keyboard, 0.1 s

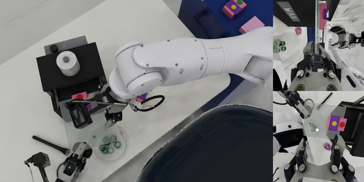R -96 794 198, -40 90 -18, -41 -1 91, 82. L -156 872 116, 41 0 91, 0 -100 0, 9. Camera 1052, 0 95 31, 100 0 0

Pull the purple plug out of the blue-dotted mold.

R> d18 f11 w14 q2 x7 L> a4 w14 x9
